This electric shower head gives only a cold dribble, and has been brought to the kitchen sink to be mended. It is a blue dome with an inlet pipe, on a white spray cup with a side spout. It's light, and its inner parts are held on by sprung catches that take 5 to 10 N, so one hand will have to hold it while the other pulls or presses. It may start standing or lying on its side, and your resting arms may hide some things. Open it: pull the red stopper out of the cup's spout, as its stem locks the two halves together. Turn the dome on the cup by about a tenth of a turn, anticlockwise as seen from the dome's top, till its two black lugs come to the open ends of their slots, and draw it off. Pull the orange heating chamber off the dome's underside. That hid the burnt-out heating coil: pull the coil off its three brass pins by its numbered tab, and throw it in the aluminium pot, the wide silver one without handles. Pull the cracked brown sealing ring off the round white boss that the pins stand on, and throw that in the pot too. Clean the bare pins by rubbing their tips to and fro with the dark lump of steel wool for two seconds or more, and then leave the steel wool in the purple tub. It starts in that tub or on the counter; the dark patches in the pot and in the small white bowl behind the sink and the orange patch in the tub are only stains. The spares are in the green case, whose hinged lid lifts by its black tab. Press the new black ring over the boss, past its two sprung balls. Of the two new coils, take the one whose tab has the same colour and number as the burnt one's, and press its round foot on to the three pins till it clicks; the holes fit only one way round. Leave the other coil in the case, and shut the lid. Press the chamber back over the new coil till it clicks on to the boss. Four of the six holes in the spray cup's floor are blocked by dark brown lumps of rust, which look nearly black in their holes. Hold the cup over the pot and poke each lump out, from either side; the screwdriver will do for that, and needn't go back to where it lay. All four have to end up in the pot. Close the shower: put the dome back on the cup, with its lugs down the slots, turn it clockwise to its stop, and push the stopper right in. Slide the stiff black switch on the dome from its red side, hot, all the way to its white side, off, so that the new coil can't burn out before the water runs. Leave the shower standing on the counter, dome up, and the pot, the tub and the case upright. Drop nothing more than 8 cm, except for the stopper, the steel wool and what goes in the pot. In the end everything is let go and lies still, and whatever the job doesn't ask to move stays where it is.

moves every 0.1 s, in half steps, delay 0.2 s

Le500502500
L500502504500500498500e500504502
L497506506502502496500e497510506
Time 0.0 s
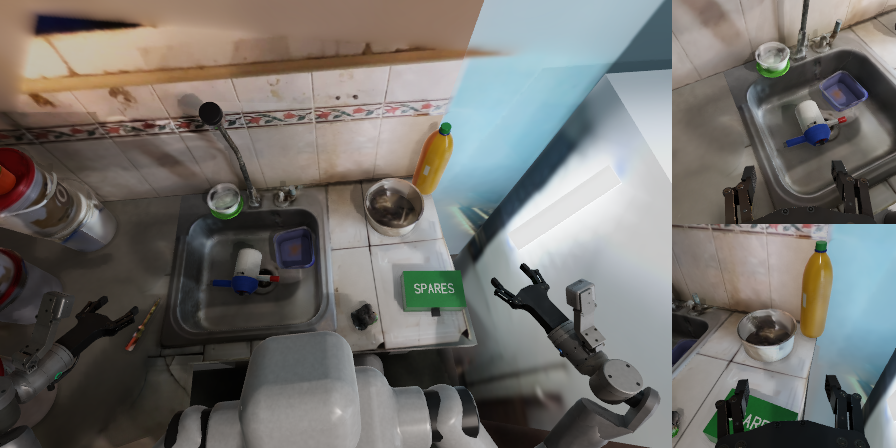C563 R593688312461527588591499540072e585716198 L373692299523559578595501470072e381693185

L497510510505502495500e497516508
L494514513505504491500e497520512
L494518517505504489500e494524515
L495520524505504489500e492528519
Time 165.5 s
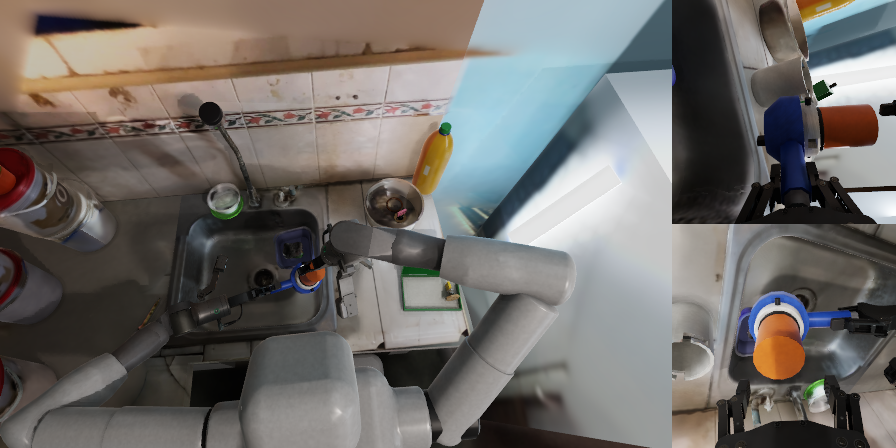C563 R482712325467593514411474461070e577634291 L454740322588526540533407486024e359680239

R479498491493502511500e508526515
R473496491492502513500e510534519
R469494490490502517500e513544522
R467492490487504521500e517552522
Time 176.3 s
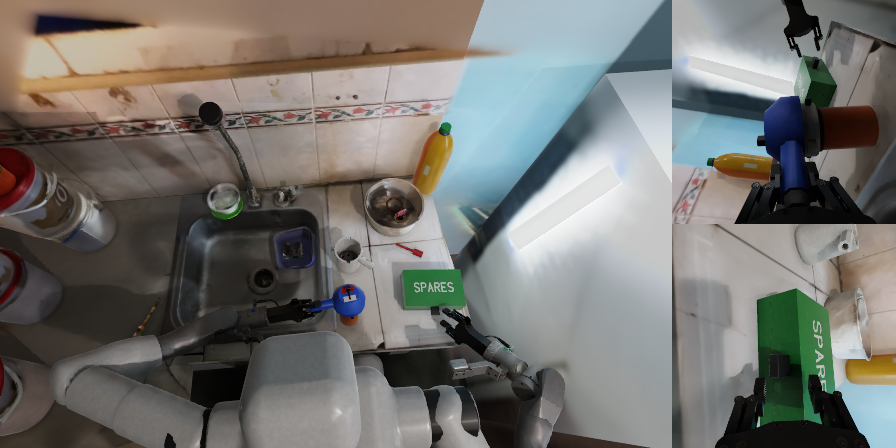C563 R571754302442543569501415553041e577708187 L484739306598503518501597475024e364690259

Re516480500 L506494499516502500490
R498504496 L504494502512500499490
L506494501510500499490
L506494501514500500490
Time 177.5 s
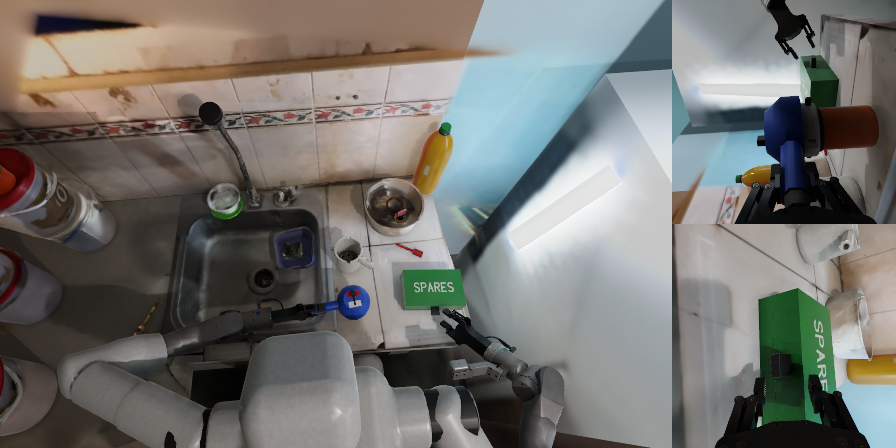C563 R571754301442543569501415553041e580703186 L487739305599502516499600499024e365692262

L502492502
L500496500
hold
hold
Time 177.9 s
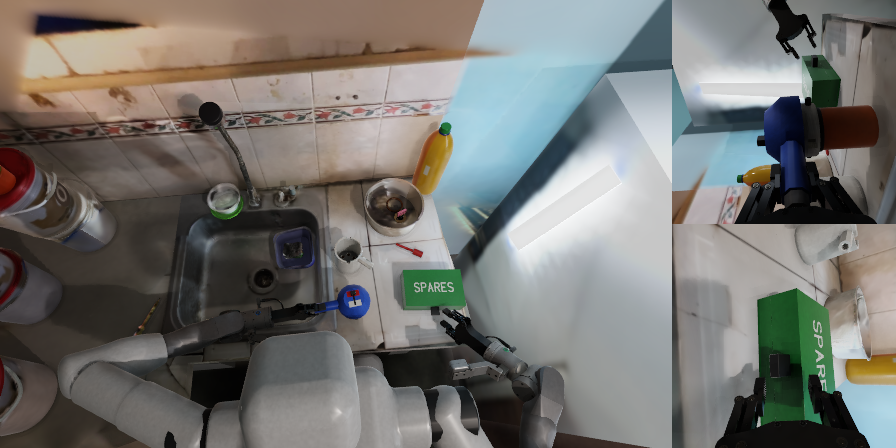C563 R571754301442543569501415553041e581703186 L487739305599501516499600499024e365692262

hold
R492490499 L500502500
R484482498 L500506500
R482478496 L500508500
R482478496 L500510500
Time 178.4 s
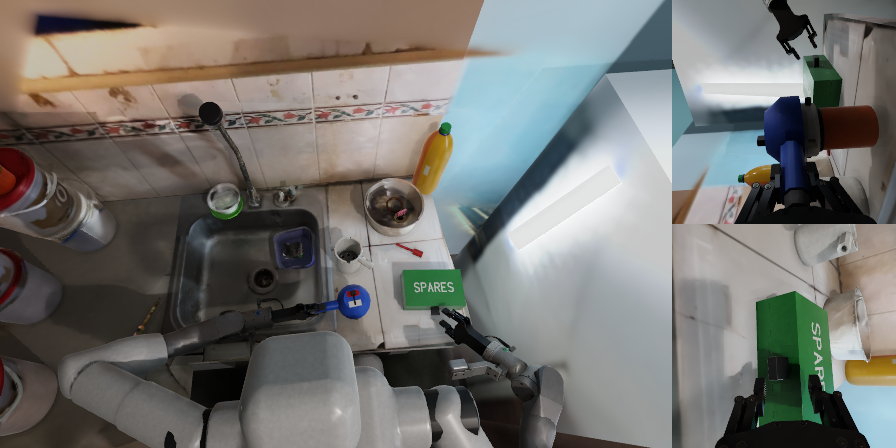C563 R570753302442543569501415553041e581702186 L487738305599500516500600499024e365692262

R482478496 L500510498500502500490
R490486497 L500514498
R498496498 L498518500
L498514500498500500517
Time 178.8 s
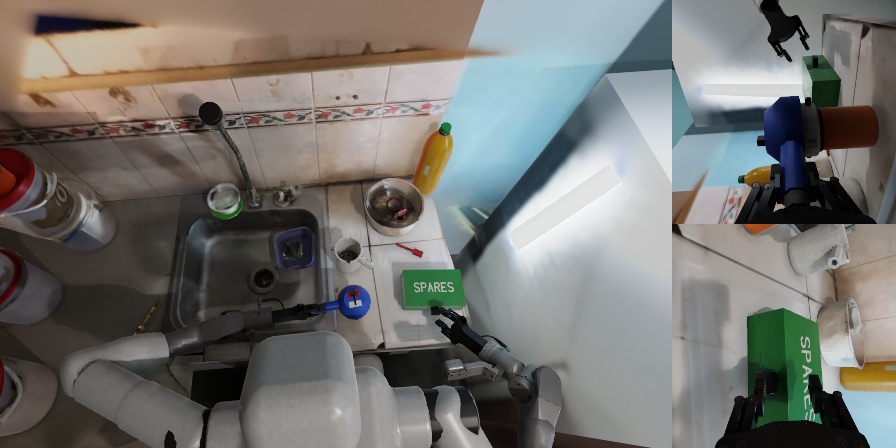C563 R566749301442543569500415553041e580699184 L488740305599500516500600500024e365692263

L500506500498500500517
L500504498498500502515
L498506500
L498506500
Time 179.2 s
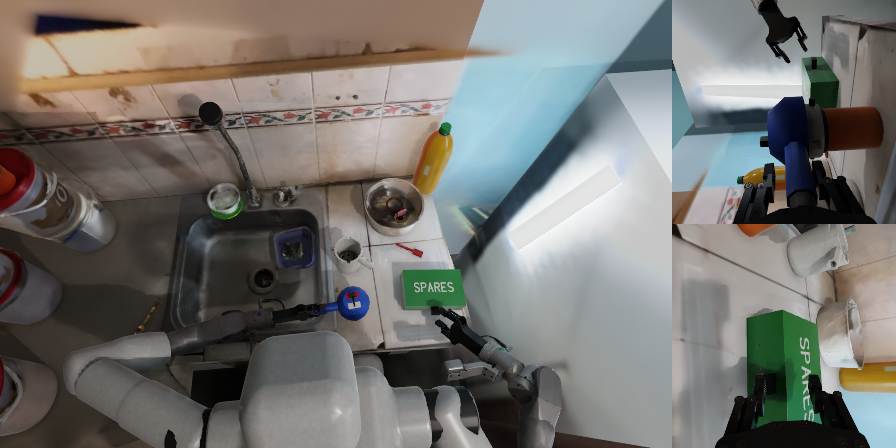C563 R566748301442543569500415553041e579699184 L488741305599499515501600499038e366693263

L498506502
L498506502
L486504498
L474502497
L478502497
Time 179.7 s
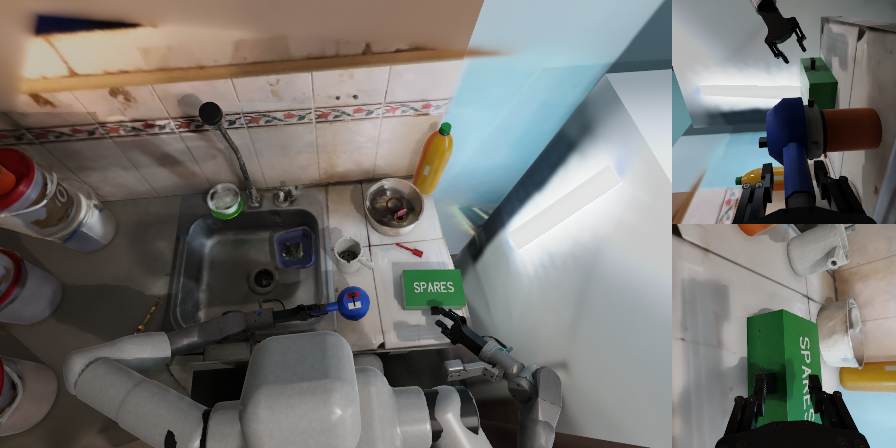C563 R566748301442543569500415553041e579699184 L487741305599500515500600499040e366693263

L478502497
L476500495
L478500499
L480500498
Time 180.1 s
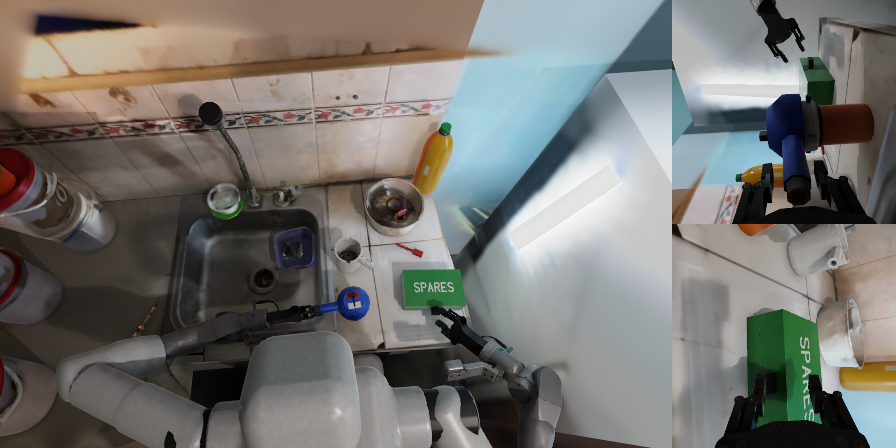C563 R567748301442543569500415553041e579699184 L483741304599500515500600499040e364692260

L480502498
Re494510501 L480502498
Re494510501 L486502498
L490496499
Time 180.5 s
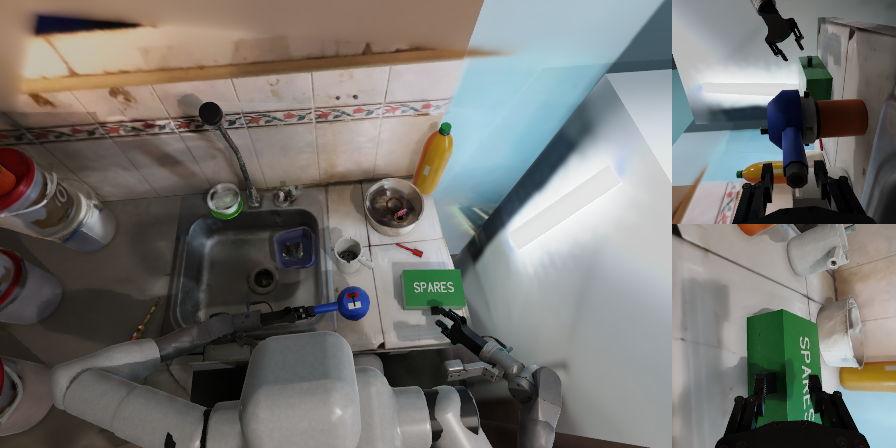C563 R567749301442543569500415553041e579699183 L479741304599500515500600499040e363690257

L492490499
L494486499
L496488500
L496490500
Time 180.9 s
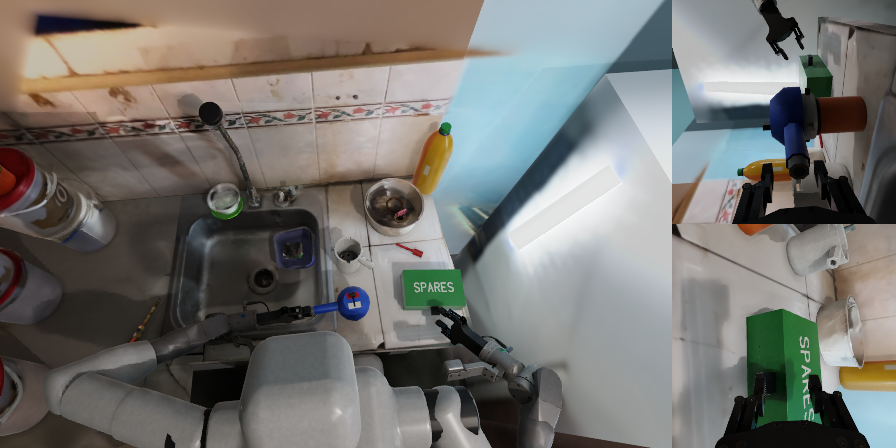C563 R567748301442543570501415553041e579700183 L477740303599500515500600499040e362689255

L496490500
L496490500
L496488500
L498490500
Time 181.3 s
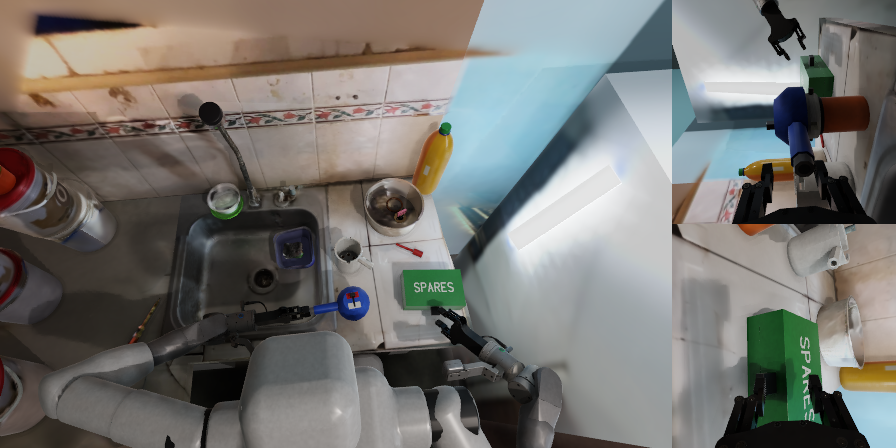C563 R567748301442543569500415553041e578700183 L476739303599501515500600498040e361688253

L498490502
L498492502
L498492502
L498490500
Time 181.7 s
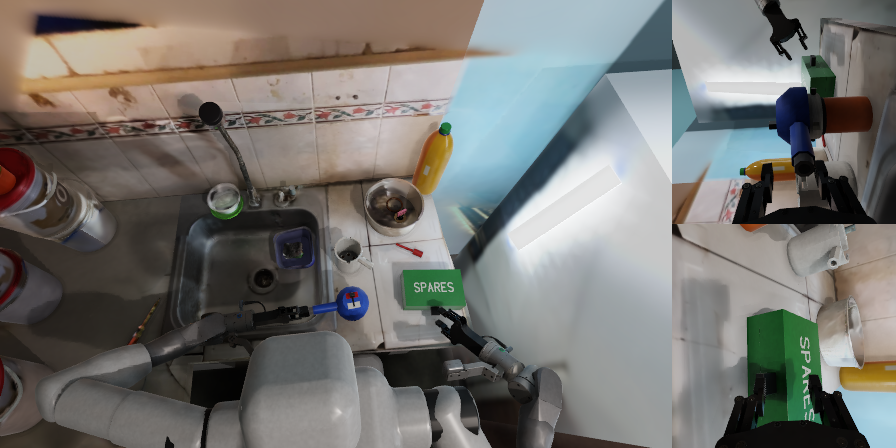C563 R567748301442543569500415553041e578700183 L475738303599501515499600498040e361687252

L498490500
L498490502
L498490502
L498490500
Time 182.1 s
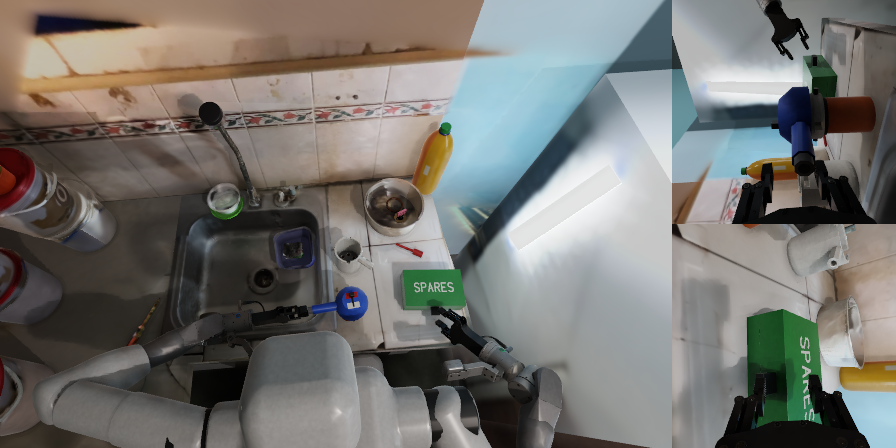C563 R567748301442543569500415553041e578700183 L475737303599501515499600498040e361687251

L498490500
L498490500
L500492502
L500496502
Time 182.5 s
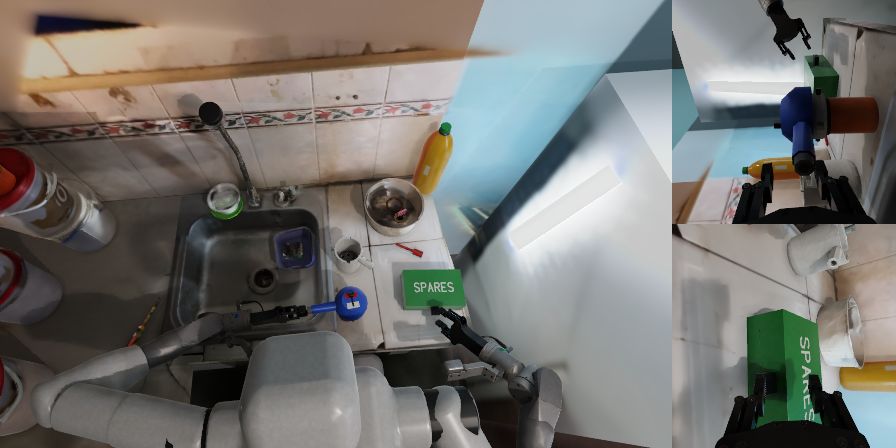C563 R567748301442543569500415553041e578700183 L474735303599501515500600498040e360686250

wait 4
L497500508502498500500e500500500
L486504529502490504500e499498494
L469512557499478510500e498494486
L448522584496466514500e495490477
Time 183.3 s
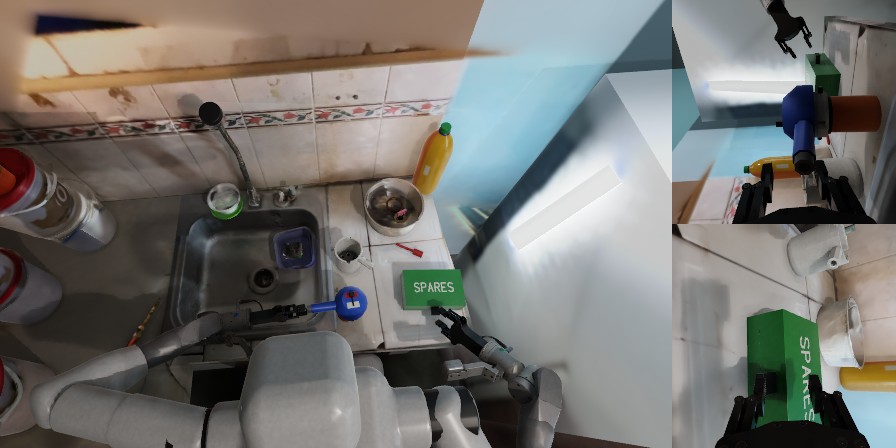C563 R567748301442543569500415553041e578700183 L473735304599501517499600499040e360686249

L425526606496458518500e495490471
L397530619491450521500e494486465
L368530625487440523500e493484457
L338532622481436522500e496484453
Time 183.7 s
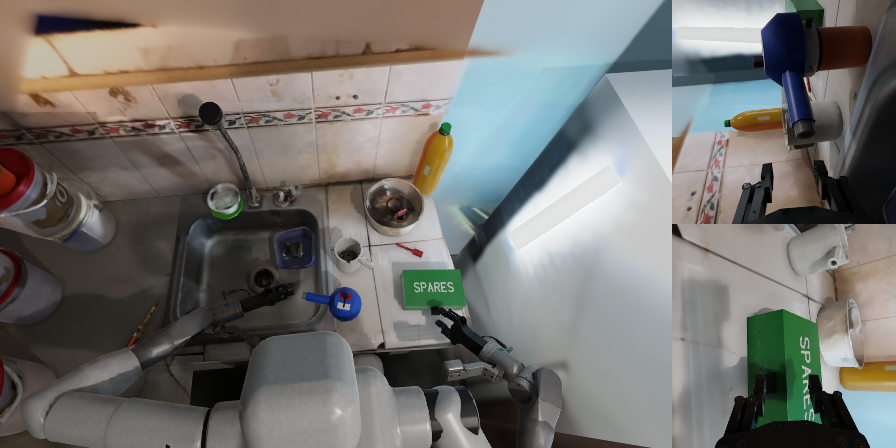C563 R567748301442543569500415553041e578700183 L461739323590512541490599494040e359684245

L314532607476432519500e496484449
L291532584470428517500e499484445
L280530550464426512500e501484442
L278534518461426503500e503486440
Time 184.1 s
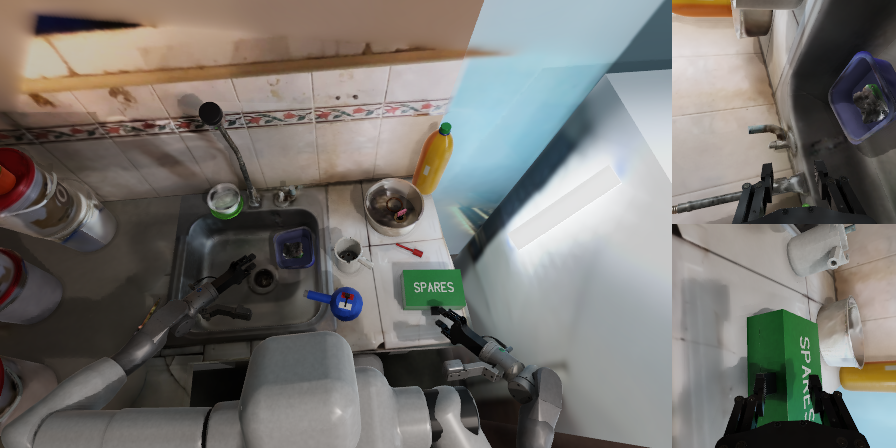C563 R567748301442543569500415553041e578700183 L427746346559533574484594470040e359681235

L293530483458430495500e507490440
L312530451455432487500e509492441
L339526428456436479500e511494441
L375520414459442471500e513494445
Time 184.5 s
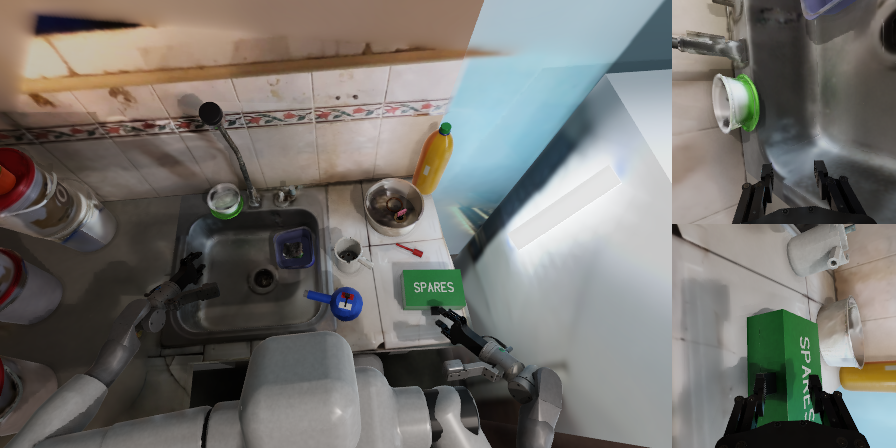C563 R567748301442543569500415553041e578700183 L384754347518558579508579440040e359679224

L411514407464448465500e514496447
L443508406468454462500e516498450
L468500414473460460500e515500456
L489492426477468461500e515500461
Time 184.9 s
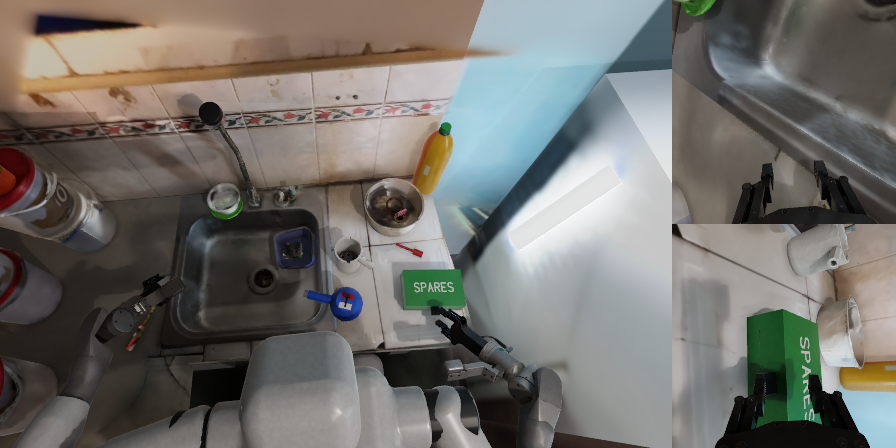C563 R567748301442543569500415553041e578700183 L361759329505578562551552431040e362678213

L501486440482474464500e514500467
L508484453488480468500e511500473
L508486467493486477500e509502479
L504492480495492487500e505502489
